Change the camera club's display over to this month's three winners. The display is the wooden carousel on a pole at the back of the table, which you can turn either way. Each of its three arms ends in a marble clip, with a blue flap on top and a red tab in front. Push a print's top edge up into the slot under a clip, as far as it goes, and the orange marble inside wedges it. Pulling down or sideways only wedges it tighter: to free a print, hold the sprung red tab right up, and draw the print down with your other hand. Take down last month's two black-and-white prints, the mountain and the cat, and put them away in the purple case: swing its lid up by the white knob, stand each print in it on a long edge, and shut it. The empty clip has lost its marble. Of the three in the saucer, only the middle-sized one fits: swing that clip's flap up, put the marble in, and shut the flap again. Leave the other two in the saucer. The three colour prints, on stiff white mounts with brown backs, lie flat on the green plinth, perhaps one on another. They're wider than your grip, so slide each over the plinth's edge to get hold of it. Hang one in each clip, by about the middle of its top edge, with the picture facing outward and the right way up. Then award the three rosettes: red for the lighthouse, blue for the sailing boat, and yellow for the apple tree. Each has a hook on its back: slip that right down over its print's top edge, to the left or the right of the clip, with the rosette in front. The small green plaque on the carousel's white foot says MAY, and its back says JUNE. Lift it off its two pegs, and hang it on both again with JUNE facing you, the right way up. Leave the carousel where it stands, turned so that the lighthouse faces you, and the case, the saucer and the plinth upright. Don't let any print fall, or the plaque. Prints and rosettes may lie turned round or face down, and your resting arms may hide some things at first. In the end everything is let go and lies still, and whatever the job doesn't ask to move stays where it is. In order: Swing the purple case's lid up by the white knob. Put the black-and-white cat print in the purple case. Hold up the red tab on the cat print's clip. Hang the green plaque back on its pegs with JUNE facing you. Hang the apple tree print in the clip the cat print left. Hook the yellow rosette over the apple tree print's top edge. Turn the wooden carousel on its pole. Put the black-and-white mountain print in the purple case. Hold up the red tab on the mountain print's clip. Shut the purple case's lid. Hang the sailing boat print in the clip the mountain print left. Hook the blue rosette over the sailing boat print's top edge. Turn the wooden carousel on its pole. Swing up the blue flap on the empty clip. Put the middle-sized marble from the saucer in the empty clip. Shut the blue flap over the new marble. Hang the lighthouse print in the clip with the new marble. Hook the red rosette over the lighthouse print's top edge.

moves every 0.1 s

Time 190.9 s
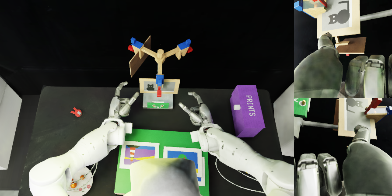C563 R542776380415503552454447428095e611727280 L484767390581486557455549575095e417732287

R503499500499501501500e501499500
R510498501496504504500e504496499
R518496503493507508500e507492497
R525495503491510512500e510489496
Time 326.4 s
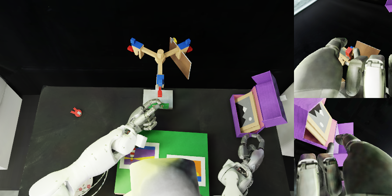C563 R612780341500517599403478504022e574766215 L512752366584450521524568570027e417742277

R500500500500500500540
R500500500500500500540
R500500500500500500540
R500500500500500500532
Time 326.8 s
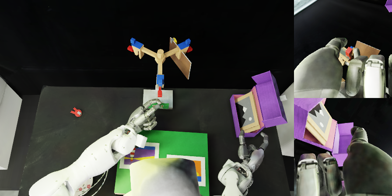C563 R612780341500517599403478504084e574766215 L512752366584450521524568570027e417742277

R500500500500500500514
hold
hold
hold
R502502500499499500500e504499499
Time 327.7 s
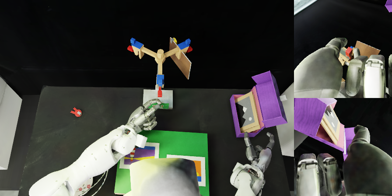C563 R622786341487527595403477493092e587762214 L512752366584450521524568570027e417742277

R542508500491485500500e549480500
R547498500491485500500e552474503
R548483501493485501500e553467505
R546469503496485503500e551462508
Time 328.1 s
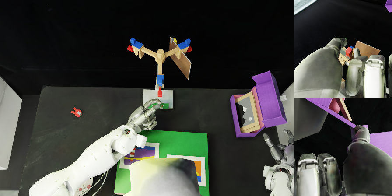C563 R641783341464537586408472474092e608750216 L512752366584450521524568570027e417742277

R541456505498485503500e546459511
R533444508500485503500e540458513
R524438510502485503500e533458514
R516438510503487502500e527461514
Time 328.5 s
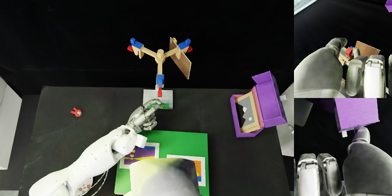C563 R654759345444533576417468454092e625733221 L512752366584450521524568570027e417742277

R509445509503489502500e519467512
R503457507503491502500e513476510
R500474504502495501500e507486505
R500491501e502495502
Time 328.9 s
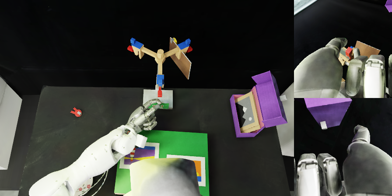C563 R656743347436529571424468444092e630723224 L512752366584450521524568570027e417742277

hold
hold
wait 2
R500502500e500501501
R499506502499499503500e500502504
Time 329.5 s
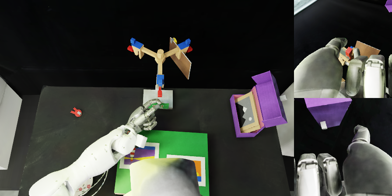C563 R656744347435529570424467444092e630724225 L512752366584450521524568570027e417742277

R498511505497499506500e500504508
R497514507496499508500e499505512
R494517509495498509500e499506515
R492520510494497510500e499506518
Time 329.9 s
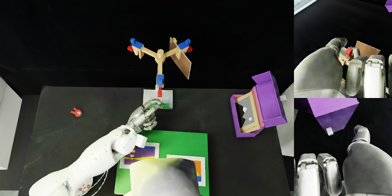C563 R654751350430525567431454445092e630726231 L512752366584450521524568570027e417742277

R491518512494496511500e499504522
R489516514493495511500e499503524
R488513514493494511500e499501526
R488509514493494510500e499498526
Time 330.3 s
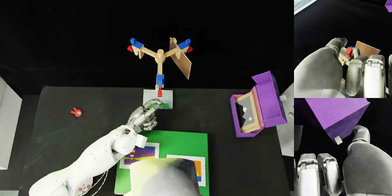C563 R649758356421520558444437446092e629726241 L512752366584450521524568570027e417742277

R490504513494495508500e499496525
R492499512494495506500e499494524
R494496511495494505500e498492524
R496493509496495504500e499490522
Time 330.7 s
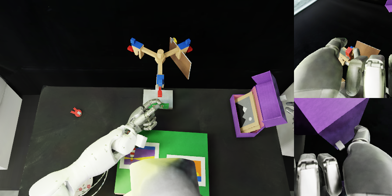C563 R645758361415517550455428447092e629724251 L512752366584450521524568570027e417742277

R498490507496496503500e499490518
R501489505497497502500e499490515
R501490504498497501500e499491513
R502492503e499493509
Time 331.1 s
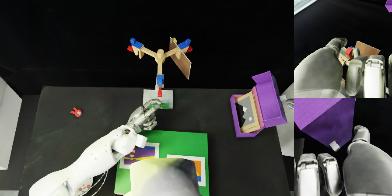C563 R646754363412517545459424448092e629720257 L512752366584450521524568570027e417742277

R501495502e499496505
Re500499502
hold
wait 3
R495498499500497498500
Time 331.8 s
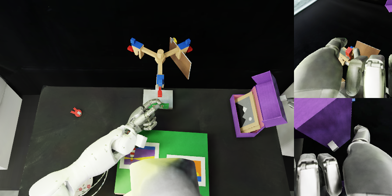C563 R645753363412517544460425448092e629719257 L512752366584450521524568570027e417742277

R489496499500495496500
R489496499500496496500
R491495499501496496500
R491492498501495496500
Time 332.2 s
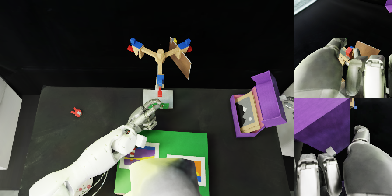C563 R641751362410522538459427445092e630717256 L512752366584450521524568570027e417742277

R490490498501495496500
R493492499501496496500
R492493499501496496500
R489492499502495495500
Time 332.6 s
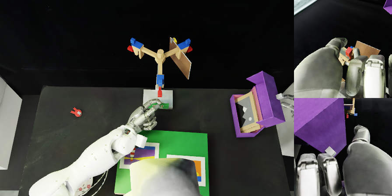C563 R637748362409528532458431441092e631715255 L512752366584450521524568570027e417742277

R489493499502495494500
R491494499501496496500
R491495499501496496500
R488496499501495495500e503491498
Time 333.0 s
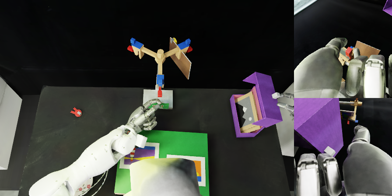C563 R632746361410534526457435437092e631714253 L512752366584450521524568570027e417742277

R487496499501494495500e503491498
R490495499501496496500
R489497499502496495500
R488499499502495494500
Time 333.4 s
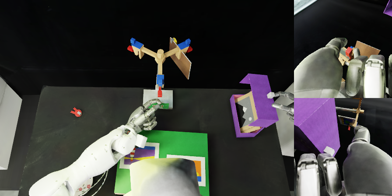C563 R627744361411541520457440433092e632711253 L512752366584450521524568570027e417742277

R487499499501494494500
R489499499501495496500
R488501499501495496500
R487502499501495494500
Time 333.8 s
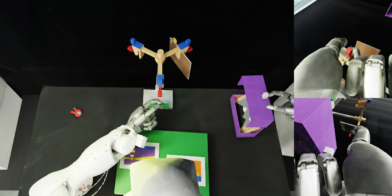C563 R622745360413548514458444429092e632711253 L512752366584450521524568570027e417742277

R487502499501494494500
R490502499501495495500
R488504499501495495500
R488505499502494494500
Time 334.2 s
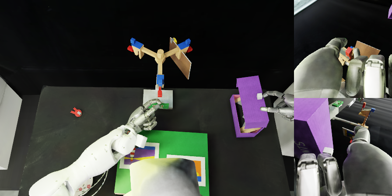C563 R617746360417555508459449425092e632711253 L512752366584450521524568570027e417742277

R487506499502494494500
R489505499501495495500
R490505500501495495500
R489508500501494494500
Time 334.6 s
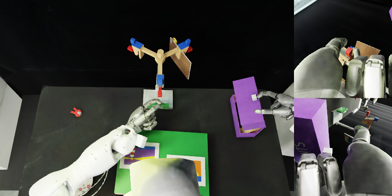C563 R613749360422562502461454420092e632711254 L512752366584450521524568570027e417742277

R488509499501493493500
R490507499501495494500
R491508499501495495500
R492510500501493494500
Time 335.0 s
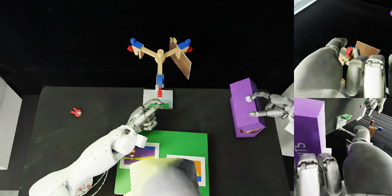C563 R609753359428570497464459417092e631712255 L512752366584450521524568570027e417742277

R491511500501493493500
R492509499501495494500
R494510499501494495500
R494511500501493494500
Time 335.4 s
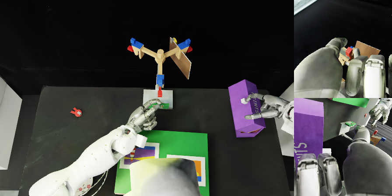C563 R606757359436576491468463413092e631713257 L512752366584450521524568570027e417742277

R494512500501494494500
R494511500501494494500
R496507500501496496500e500496503
R498506500501496497500e500495503
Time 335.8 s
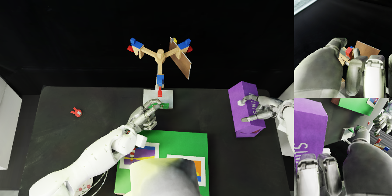C563 R605761359443581488472467410092e630713259 L512752366584450521524568570027e417742277

R499508500501496496500
R498508500501496496500
R498507500500496496500
R498507500500496496500
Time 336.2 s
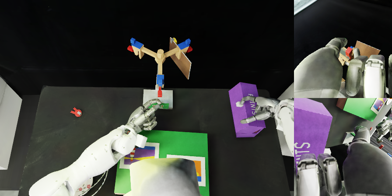C563 R604764359448584485475469408092e629713260 L512752366584450521524568570027e417742277

R498507500501496497500
R499506501501497497500
R499505501500497497500
R499505500500497498500
